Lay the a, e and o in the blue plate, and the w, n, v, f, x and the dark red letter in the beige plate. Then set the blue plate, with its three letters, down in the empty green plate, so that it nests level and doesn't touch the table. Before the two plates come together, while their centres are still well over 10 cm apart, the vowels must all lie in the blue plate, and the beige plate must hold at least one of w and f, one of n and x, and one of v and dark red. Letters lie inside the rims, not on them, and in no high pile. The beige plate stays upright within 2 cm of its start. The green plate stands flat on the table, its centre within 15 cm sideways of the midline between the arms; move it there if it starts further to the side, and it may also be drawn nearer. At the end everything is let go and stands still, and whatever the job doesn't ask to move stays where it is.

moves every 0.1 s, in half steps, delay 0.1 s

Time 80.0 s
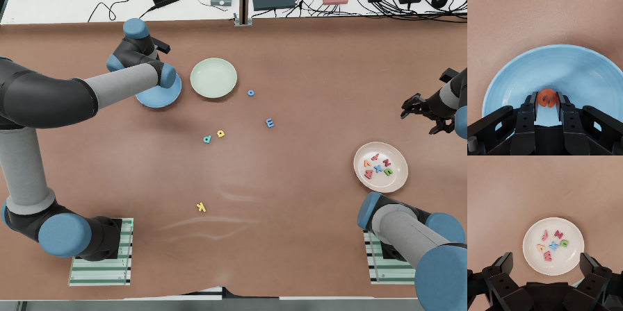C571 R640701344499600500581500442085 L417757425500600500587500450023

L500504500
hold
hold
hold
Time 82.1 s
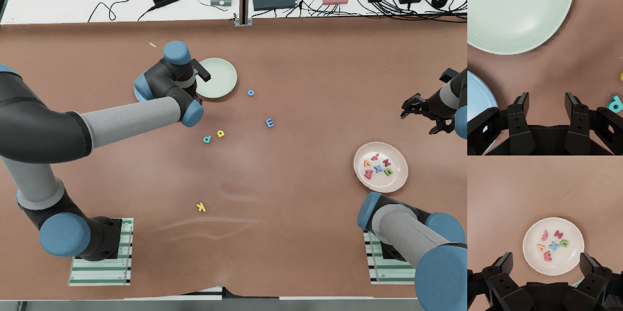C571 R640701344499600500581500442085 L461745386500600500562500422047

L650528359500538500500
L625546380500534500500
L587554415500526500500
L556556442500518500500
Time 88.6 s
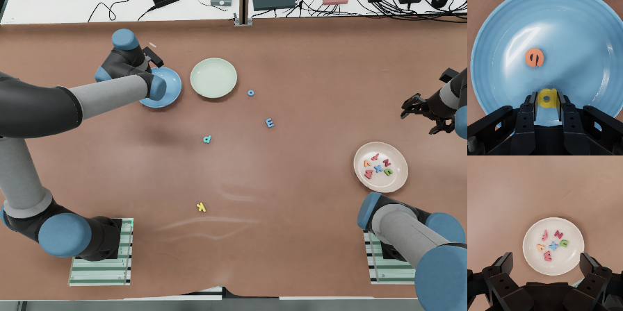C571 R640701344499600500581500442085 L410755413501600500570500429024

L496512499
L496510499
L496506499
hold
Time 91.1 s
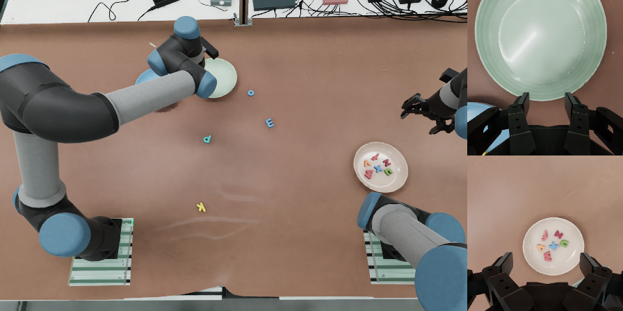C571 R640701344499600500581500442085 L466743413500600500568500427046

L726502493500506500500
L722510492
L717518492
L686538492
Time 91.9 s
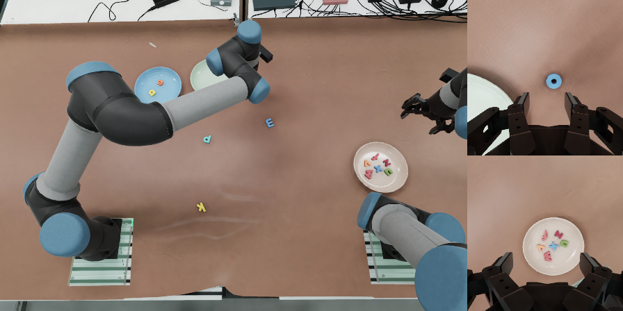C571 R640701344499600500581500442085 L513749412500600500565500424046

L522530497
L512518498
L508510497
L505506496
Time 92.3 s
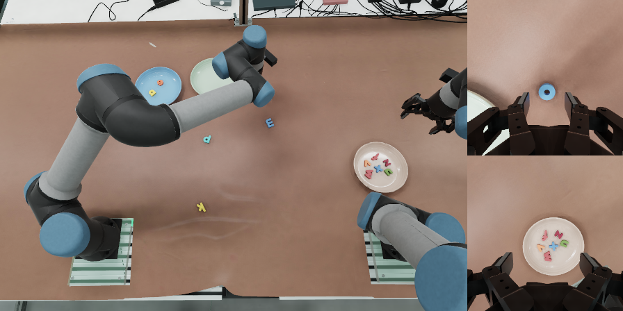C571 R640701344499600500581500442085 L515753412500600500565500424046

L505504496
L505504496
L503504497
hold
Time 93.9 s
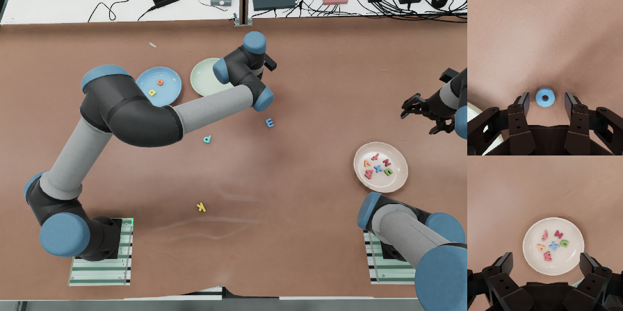C571 R640701344499600500581500442085 L515759411500600500564500423046

L495506504
L495504504
L495502504
hold
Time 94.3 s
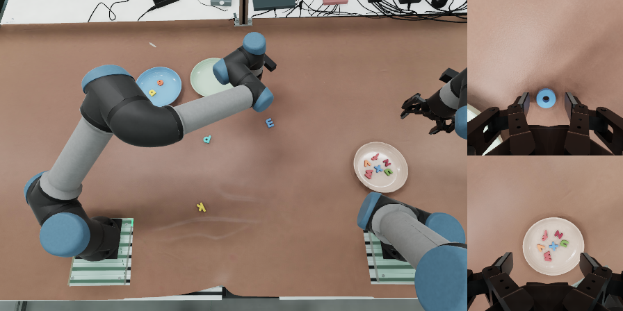C571 R640701344499600500581500442085 L515759412500600500564500423046

L498498501500500500460
L500496500500500500460
L500496500500500500460
L502496499
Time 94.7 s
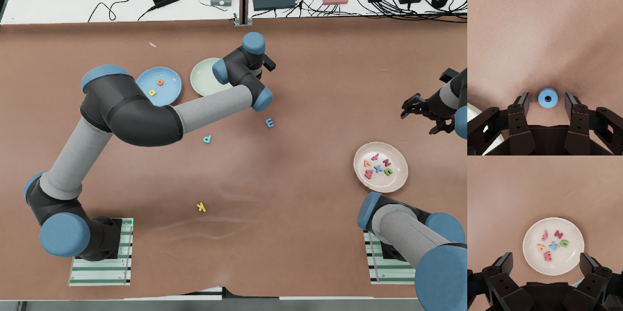C571 R640701344499600500581500442085 L514759412500600500564500423036

L502496499500500500464
L502496499500500500476
L502496499500500500476
L502496499500500500476
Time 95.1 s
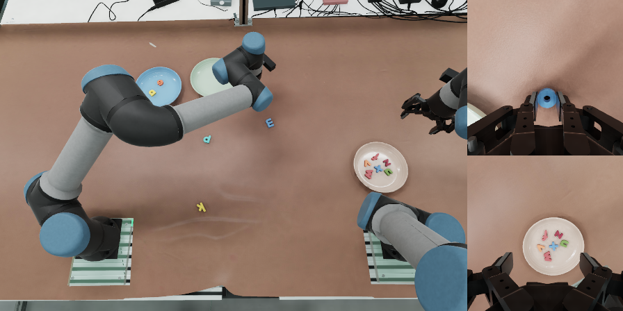C571 R640701344499600500581500442085 L514759412500600500564500423024

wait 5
L500480500
L497464499
L474428498500496500490
L451398500500492500490
L396398500500488500490
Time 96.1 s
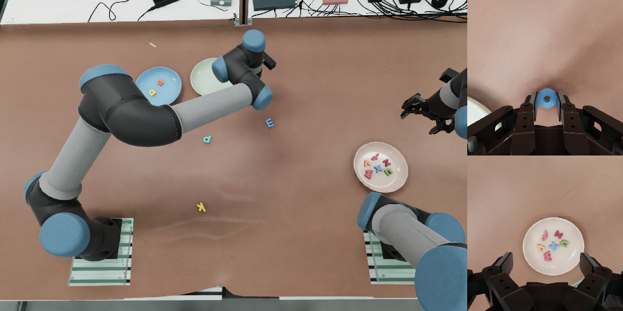C571 R640701344499600500581500442085 L514756412500600500564500424024

L348410502500484500490
L308436501500482500490
L281460502500482500490
L268478503500482500490
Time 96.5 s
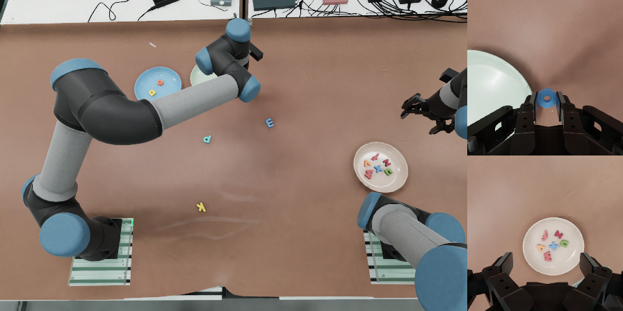C571 R640701344499600500581500442085 L495744412500600500570500428024

L261490501500482500490
L257494502500482500490
L256498500500482500490
L256500500500482500490
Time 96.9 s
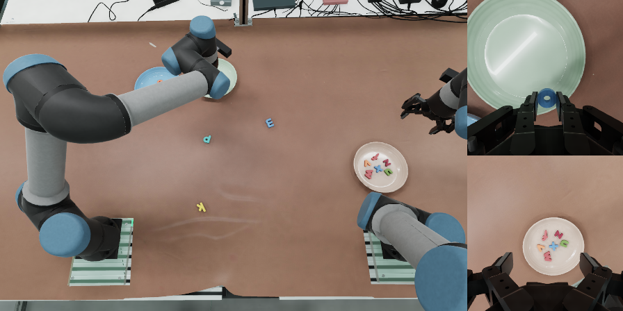C571 R640701344499600500581500442085 L467743413500600500575500434024

L256502500500482500490
L271524499500482500490
L284546499500482500490
L332570499500482500490
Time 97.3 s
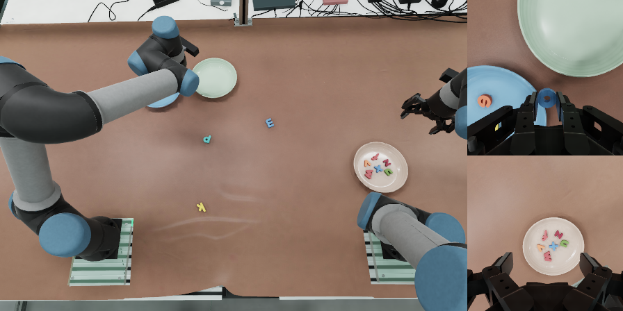C571 R640701344499600500581500442085 L442744413500600500579500439024

L374588497500484500490
L419580499500488500490
L453570498500492500490
L471550497
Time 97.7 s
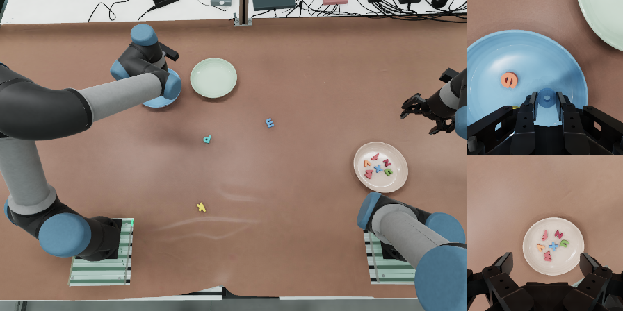C571 R640701344499600500581500442085 L425752413500600500583500444024

L484532497
L490520497
L492514496
L494510496
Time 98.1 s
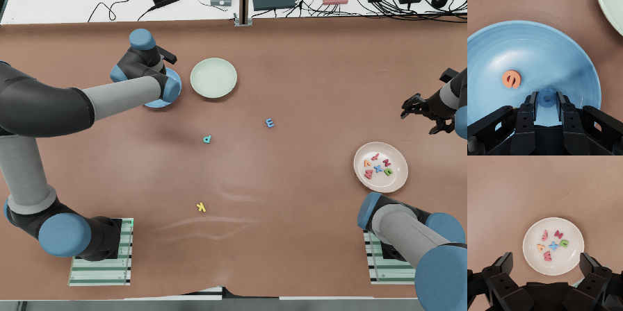C571 R640701344499600500581500442085 L423756413500600500584500445024

L494510496
L495508498
L497506497
L497504499
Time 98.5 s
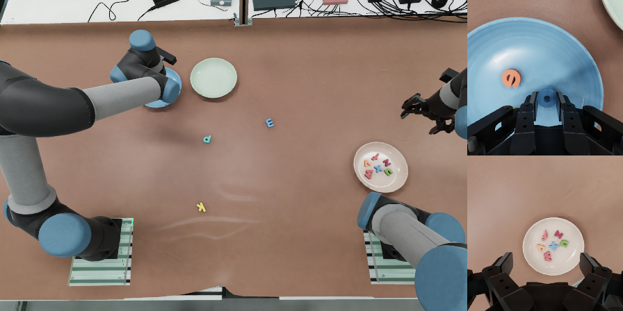C571 R640701344499600500581500442085 L423757413500600500584500445024

hold
hold
hold
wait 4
L503496501500500500514
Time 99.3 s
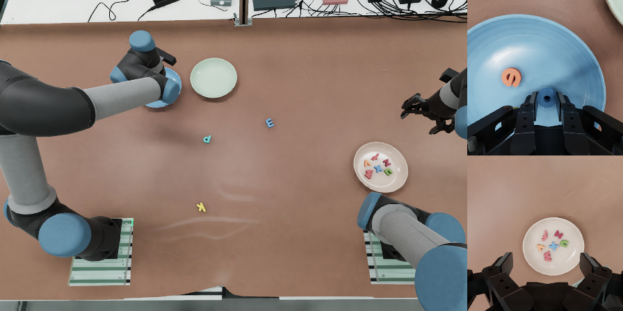C571 R640701344499600500581500442085 L423757413500600500584500445024

L503494501500500500513
L503480501499498496513
L503466503498496494513
L519438517495492485512
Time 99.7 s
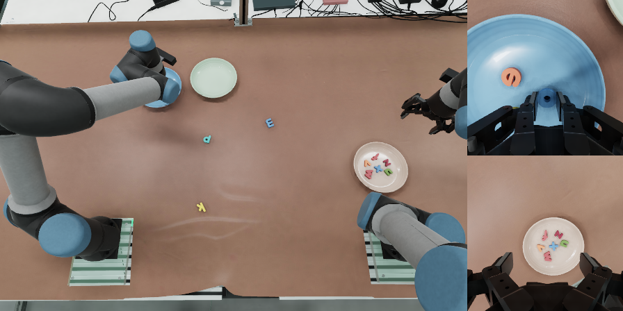C571 R640701344499600500581500442085 L423757413500600499584499446037

L533416533490488476500
L562414563484482467493
L589422590481478458493
L608444609478474455493
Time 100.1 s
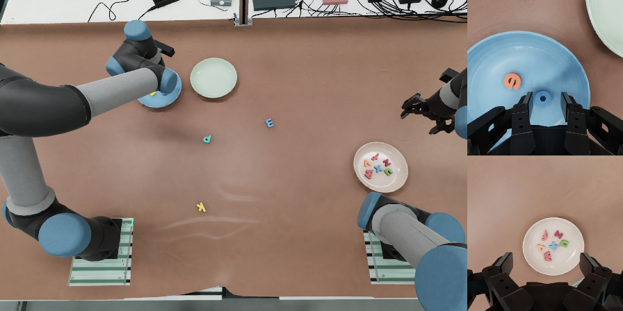C571 R640701344499600500581500442085 L426749416509600495586490450037

L620468619477472451490
L615490610478474455500
L604504597479476459500
L580516572485482469500
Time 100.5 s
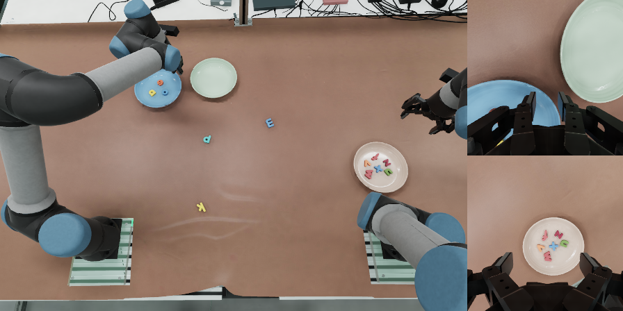C571 R640701344499600500581500442085 L442745431531594488587467462028

L559522547488488479500
L537518527493492486500
L522514515495496493500
L512508509
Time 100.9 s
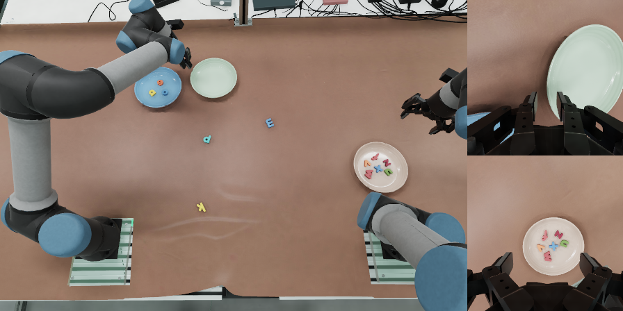C571 R640701344499600500581500442085 L448747437540591485585458468026

L506504504
L503502503
hold
hold
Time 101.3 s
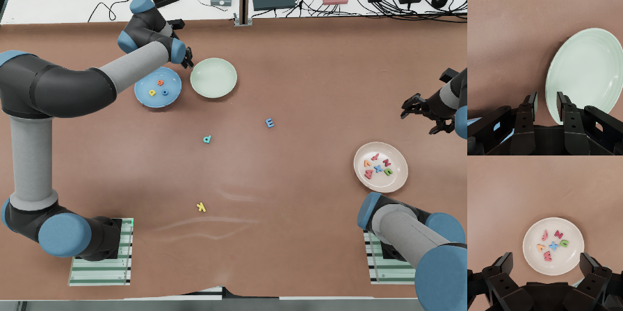C571 R640701344499600500581500442085 L449747437540590485585457469026

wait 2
L506518498
L512534498
L518546496
L523552492
L520544491
L516532492
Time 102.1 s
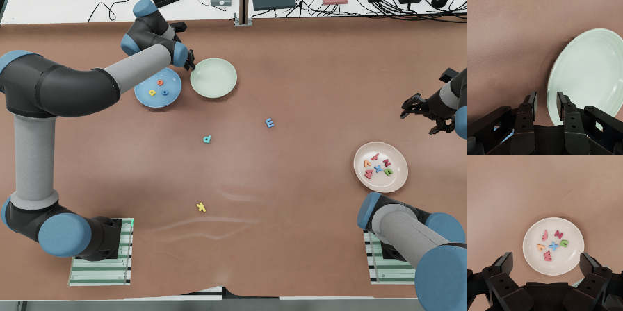C571 R640701344499600500581500442085 L451752437540590485585457469026

L511522494
L507514495
L505508496500500500474
L502504495500500500474
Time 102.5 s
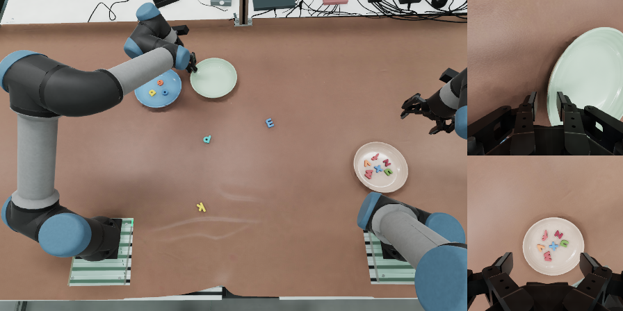C571 R640701344499600500581500442085 L452755437540590485585457469026

L502500495500500500474
L502496495
L501482497500502500483
L502468499500502500495
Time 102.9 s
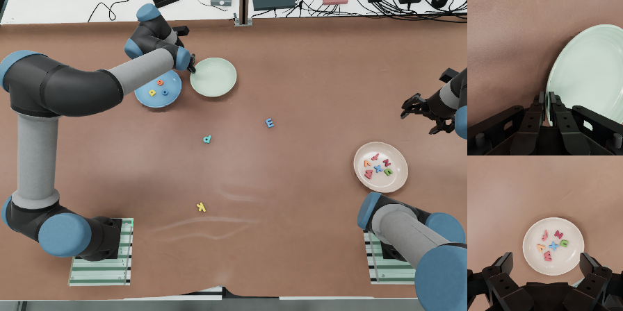C571 R640701344499600500581500442085 L452755437540590485585457470006

L502464499500502500494
L502464499502500499494
L503468501
L503474503
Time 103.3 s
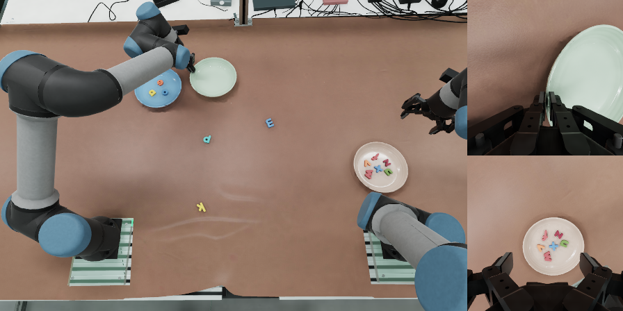C571 R640701344499600500581500442085 L452753436540590484585457470006

L501480502
L501484502
L501484502
L501486502
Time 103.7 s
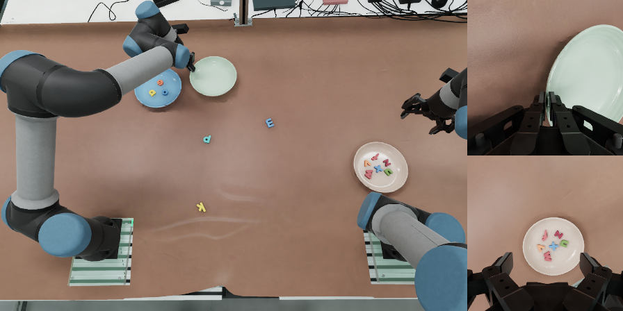C571 R640701344499600500581500442085 L452752436540590485585457470006

L501486502
L501490502
L501494502
hold
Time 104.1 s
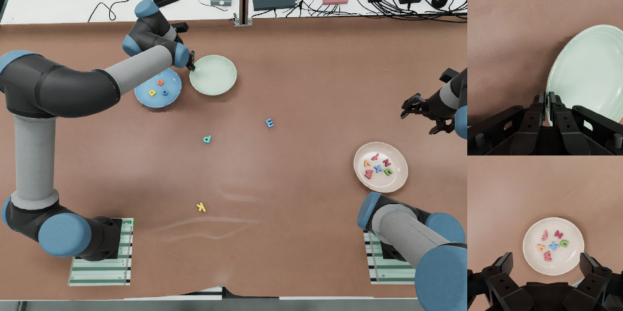C571 R640701344499600500581500442085 L452750436540590486585457469006

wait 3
L507496495
L512488492
L536486475
L558484459
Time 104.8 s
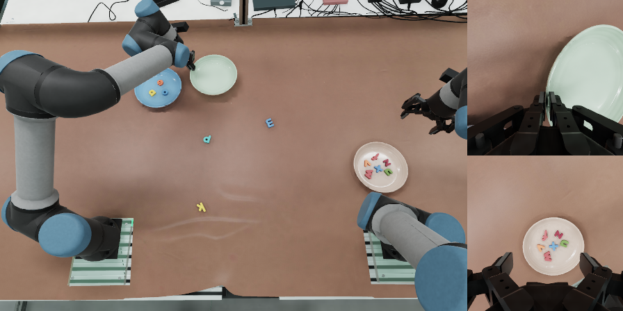C571 R640701344499600500581500442085 L453749436540590486585457469006

L580496443
L593508434
L583528441
L566544452
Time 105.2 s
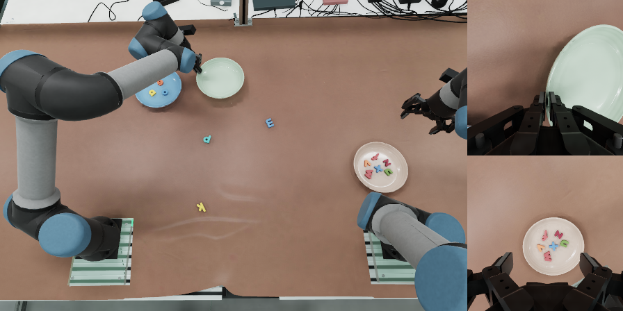C571 R640701344499600500581500442085 L461749430540590485585457469006

L544542468
L525538481
L513532489
L504524492
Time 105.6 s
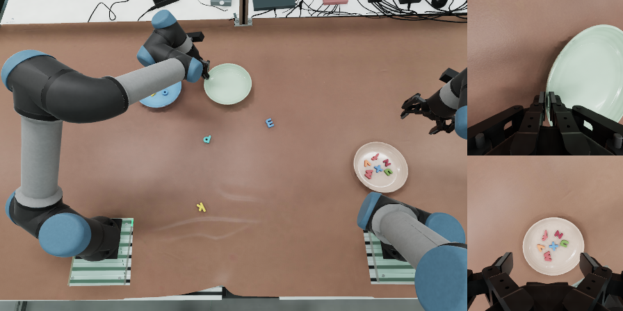C571 R640701344499600500581500442085 L468752426541590486585457469006

L501520496
L499516496
L499514496
L499514496
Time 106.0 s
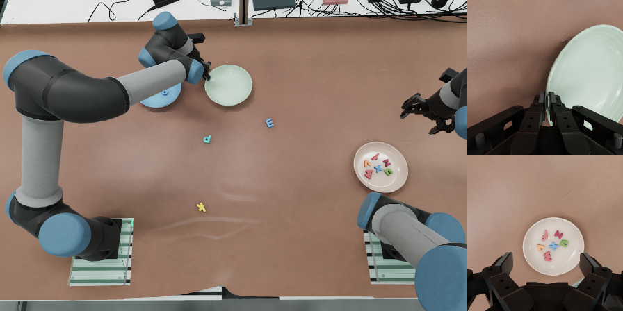C571 R640701344499600500581500442085 L468753426541590486585457469006

L499512496
L499510498
L499506498
hold
